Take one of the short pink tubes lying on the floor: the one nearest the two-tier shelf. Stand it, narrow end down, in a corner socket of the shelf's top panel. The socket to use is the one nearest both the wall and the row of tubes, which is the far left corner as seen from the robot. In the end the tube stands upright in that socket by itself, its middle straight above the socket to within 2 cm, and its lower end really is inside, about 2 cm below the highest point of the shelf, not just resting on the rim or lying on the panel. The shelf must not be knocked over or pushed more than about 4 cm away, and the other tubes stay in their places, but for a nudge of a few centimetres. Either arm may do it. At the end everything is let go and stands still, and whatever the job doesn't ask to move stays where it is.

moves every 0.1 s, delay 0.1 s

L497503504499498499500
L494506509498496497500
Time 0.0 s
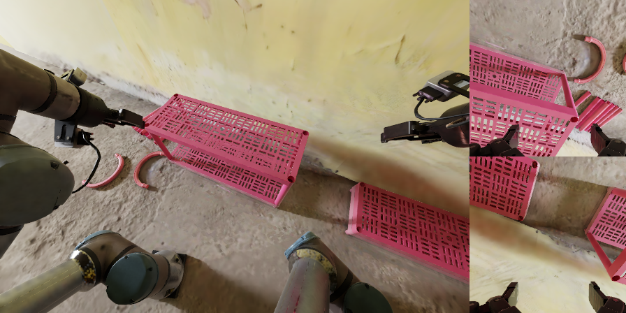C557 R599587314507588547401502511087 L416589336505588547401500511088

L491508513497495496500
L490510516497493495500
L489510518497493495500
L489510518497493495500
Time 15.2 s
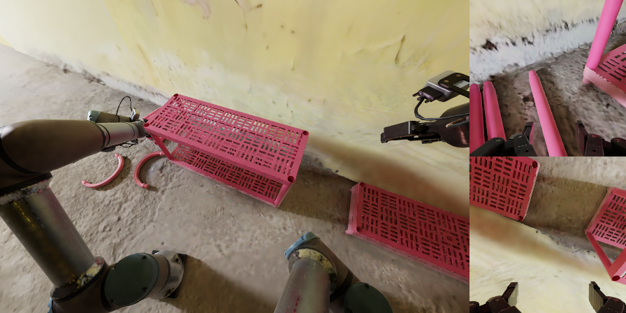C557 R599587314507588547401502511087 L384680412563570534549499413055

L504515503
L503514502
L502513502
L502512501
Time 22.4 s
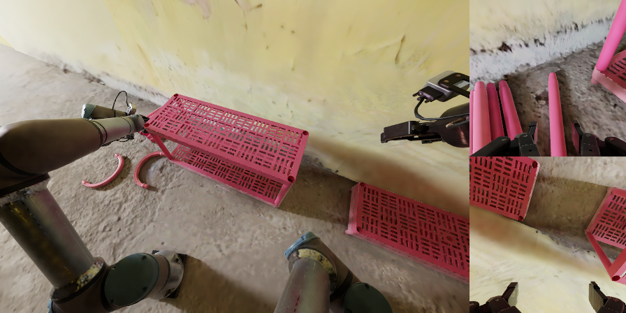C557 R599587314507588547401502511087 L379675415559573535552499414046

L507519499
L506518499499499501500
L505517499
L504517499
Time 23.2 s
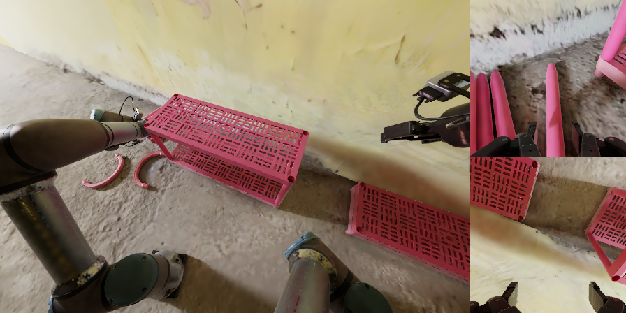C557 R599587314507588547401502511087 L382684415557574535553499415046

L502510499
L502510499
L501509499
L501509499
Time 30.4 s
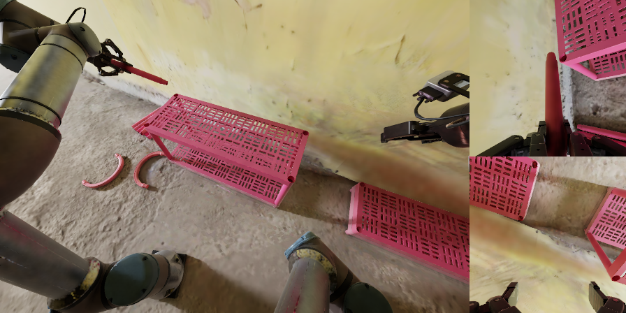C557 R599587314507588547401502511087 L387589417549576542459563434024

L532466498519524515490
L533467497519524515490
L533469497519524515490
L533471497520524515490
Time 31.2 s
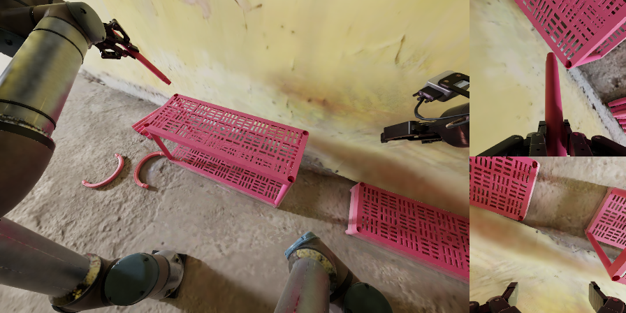C557 R599587314507588547401502511087 L403574416548574548425563479024

L528484496516521514490
L524487497515519512490
L523489497514518511490
L523490497514518511490
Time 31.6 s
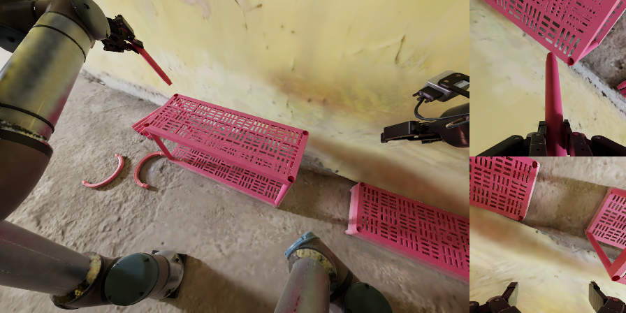C557 R599587314507588547401502511087 L410569415548572549416555501024

L520491497513516510490
L520492496513517511490
L519493496513517511490
L518494496512516510490
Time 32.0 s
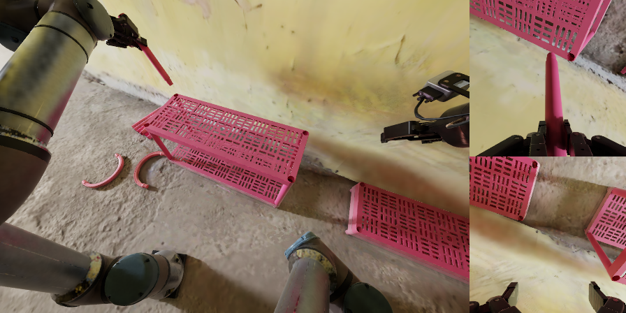C557 R599587314507588547401502511087 L414567414549571551413546519024

L518496497512516510490
L517497497512515510490
L516498497511514509490
L513499497509512508490
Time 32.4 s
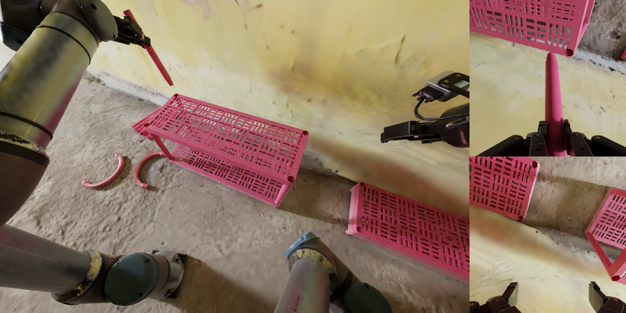C557 R599587314507588547401502511087 L419566413550570551414536535024

L512499497509511507490
L511500497509511507490
L510500497509511507490
L510501497509511507490
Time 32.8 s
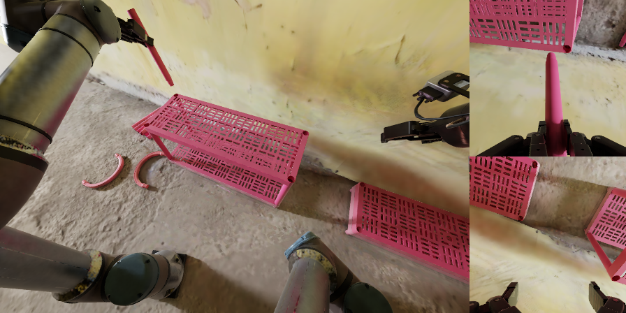C557 R599587314507588547401502511087 L421565412551569552416527546024

L508501498507509506490
L508501498507509505490
L507502498506508505490
L507502498506508505490
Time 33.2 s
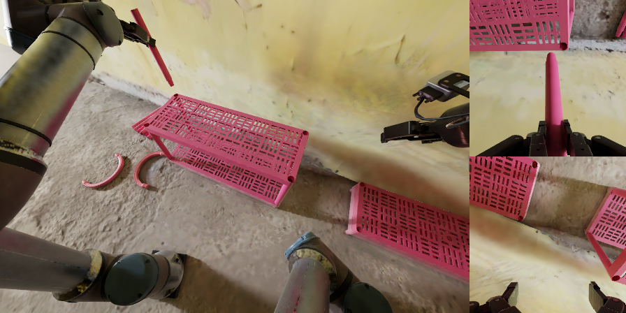C557 R599587314507588547401502511087 L423565412551568552418519554024

L506502498506508505490
L506502498506508505490
L506502498505507504490
L505502498504506504490
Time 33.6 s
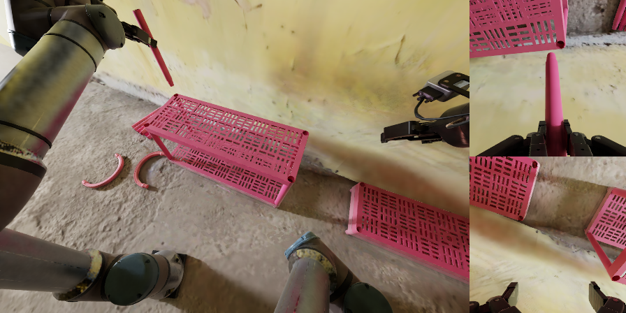C557 R599587314507588547401502511087 L425566411552567553422513561024

L505502498504506503490
L504502499504505503490
L504503499504506503490
L504503499504506504490
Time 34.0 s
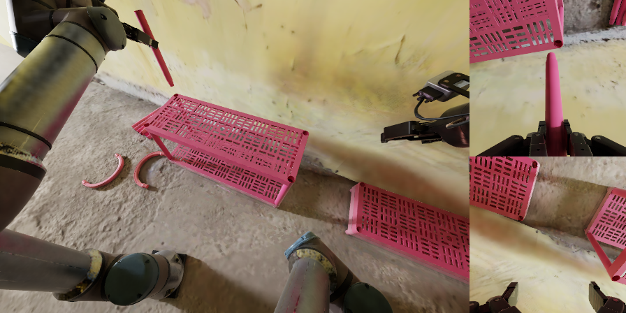C557 R599587314507588547401502511087 L426566411553567552424509565024

L504503498504506504490
L504503498505506504490
L504503498505506504490
L504503498505505503490
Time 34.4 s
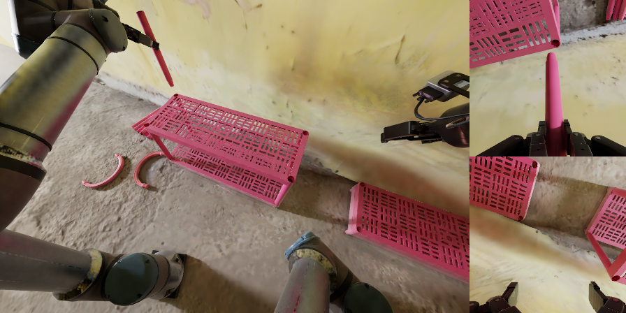C557 R599587314507588547401502511087 L426567410553567552427504569024

L504503499504505503490
L503502499503504502490
L503502499502503501490
L502501500
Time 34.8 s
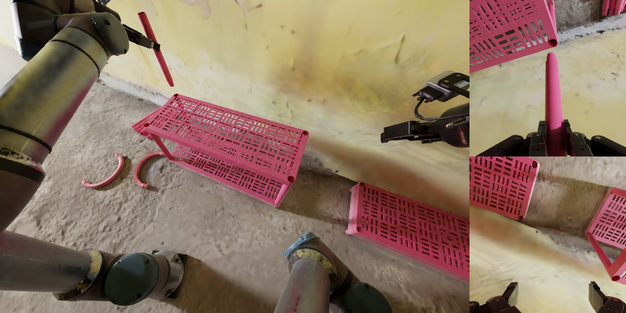C557 R599587314507588547401502511087 L427567410553566553430500571024

hold
hold
hold
hold
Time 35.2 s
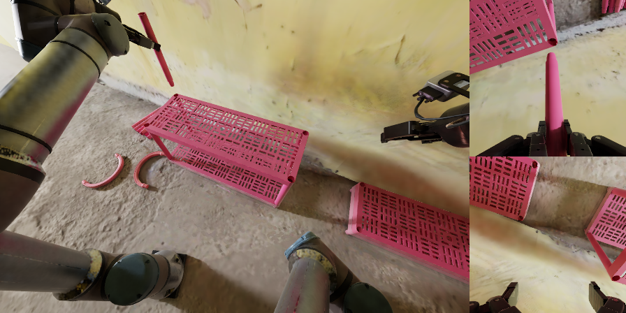C557 R599587314507588547401502511087 L427567410554566553431499573024

L499505501
L498509501
L498512502
L497515502
L496516502499499500490
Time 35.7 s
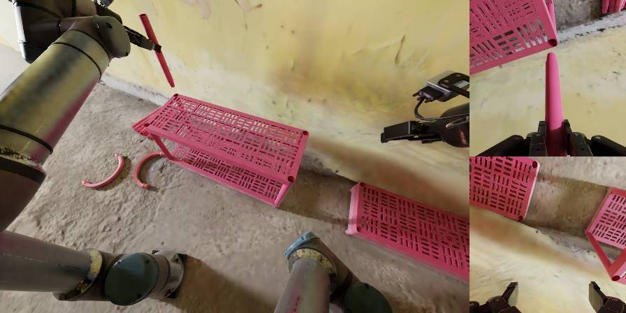C557 R599587314507588547401502511087 L427569410554566552431499573024

L496514502
L497514501
L497515501
L498516501
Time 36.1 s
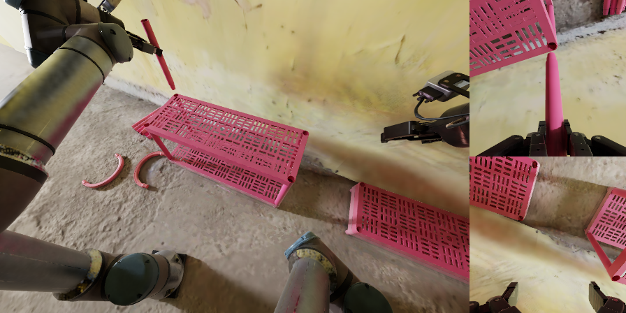C557 R599587314507588547401502511087 L427572410554566552431499572024

L498513501
L498513501
L498514501
L498515501
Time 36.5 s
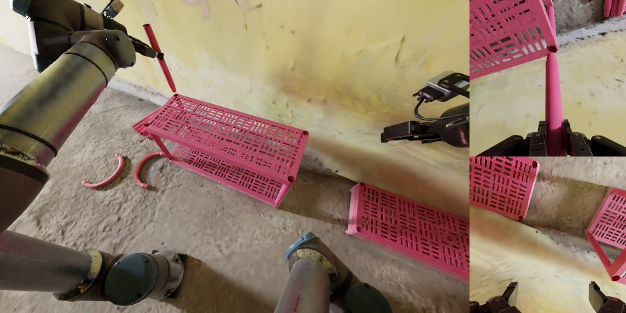C557 R599587314507588547401502511087 L427575410554566552431499572024

L498513500
L498513500
L498513500
L498513500
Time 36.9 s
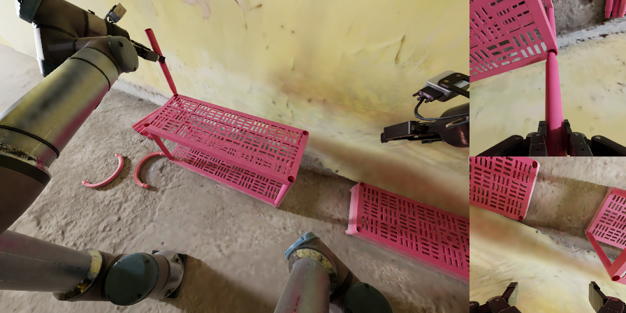C557 R599587314507588547401502511087 L427579410554566552431499572024

L498512501
L498512501
L499511501
L499511501
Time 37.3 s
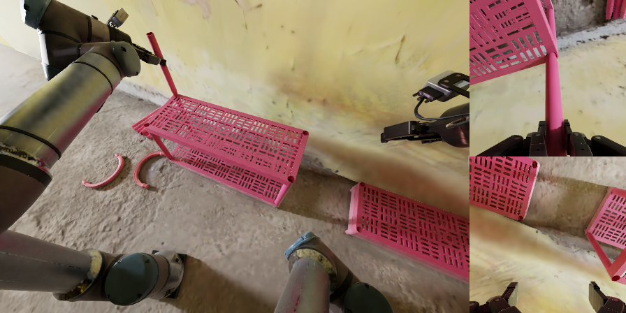C557 R599587314507588547401502511087 L427581410554566552431499572024

L499510500
L499509500
L499509500
L499507500
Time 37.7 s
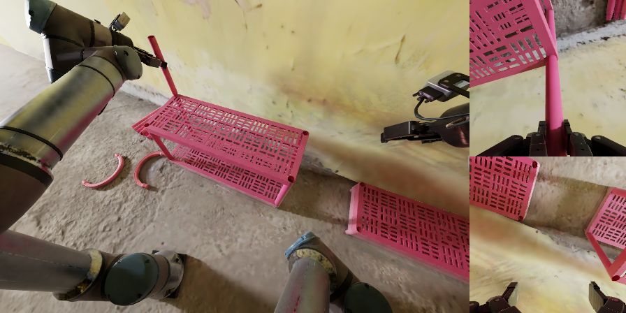C557 R599587314507588547401502511087 L427583410554566552431499572024

L499507500
L499506500
L499506501
L499506501
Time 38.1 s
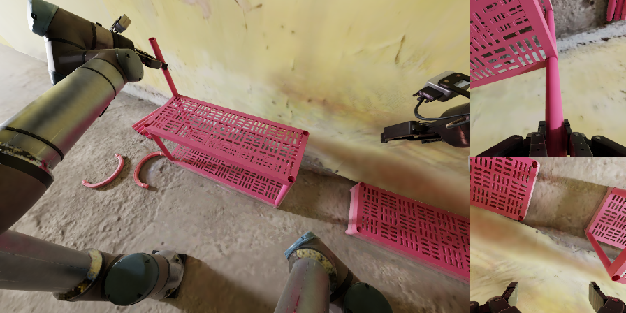C557 R599587314507588547401502511087 L427584410554566552431499572024

L499506501
L499506501
L499506500
L499507500
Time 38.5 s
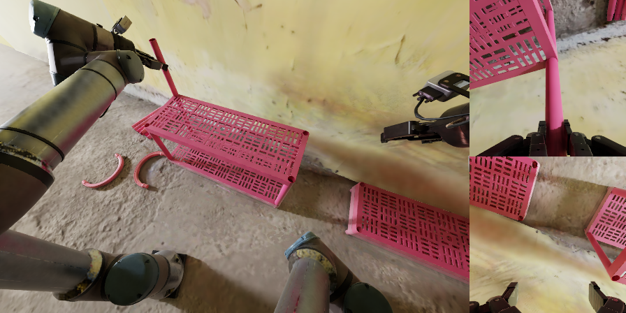C557 R599587314507588547401502511087 L427585410554566552431499572024

L499506500
L499505500
L498505500
L498506500
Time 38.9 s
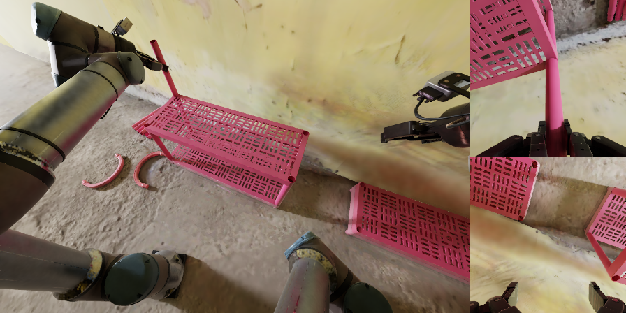C557 R599587314507588547401502511087 L427586410554566553431499572024

L500500500500500500490
hold
hold
hold
L500500500500500500531
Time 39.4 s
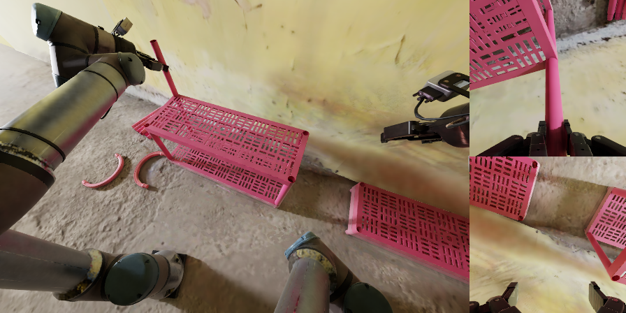C557 R599587314507588547401502511087 L427586410554565553431499572024

L500500500500500500531
L496497496500500500540
L492494493500500500540
L488491489500500500540
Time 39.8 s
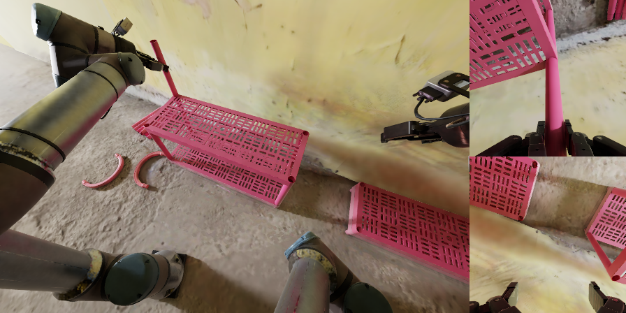C557 R599587314507588547401502511087 L427586410554565553431499573041

L488491489500500500540
L480484481500499500533
L473478474500499500524
L466473468500499500523
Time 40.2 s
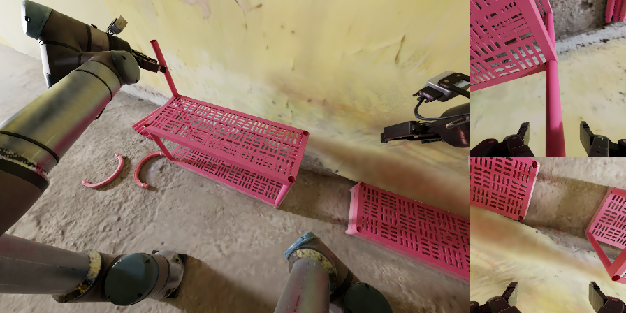C557 R599587314507588547401502511087 L424584408554565553431499573070

L463470464500500500514
L466473467
L471475471
L479481480
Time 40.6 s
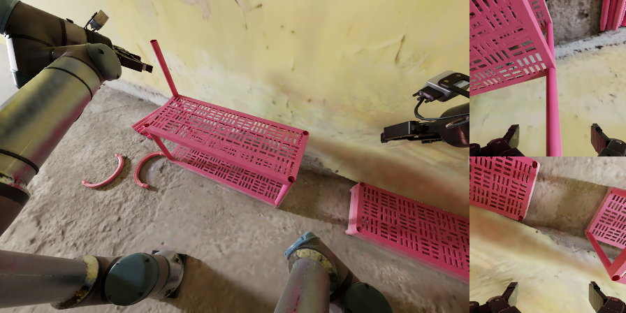C557 R599587314507588547401502511087 L416578400554565553431499573088

L487488487
L492492493
L496495496
L497497498
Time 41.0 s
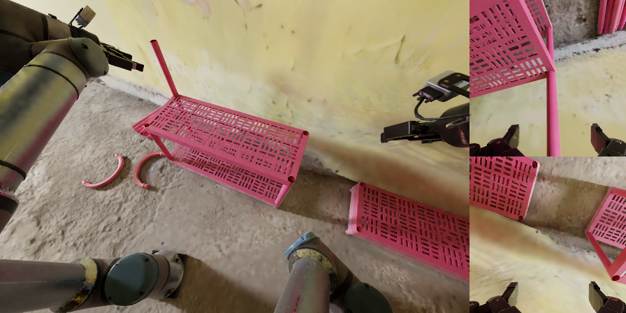C557 R599587314507588547401502511087 L412574396554565553431499573088

L498497499
L498498499
hold
hold
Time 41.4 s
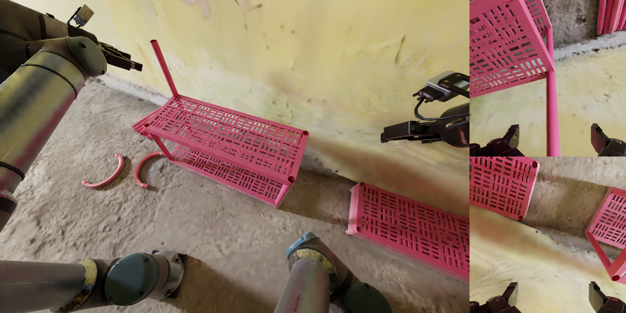C557 R599587314507588547401502511087 L412574396554565553431499573088

hold
hold
hold
hold
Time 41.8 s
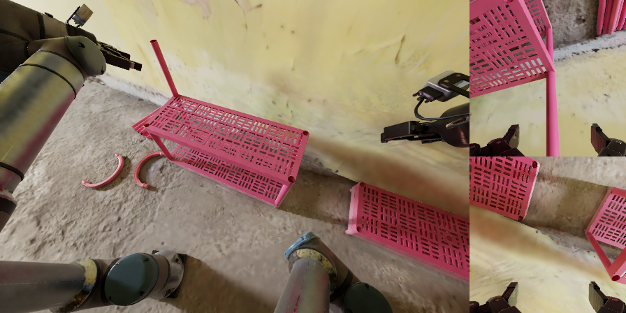C557 R599587314507588547401502511087 L411574396554565553431499572088

hold
hold
hold
hold
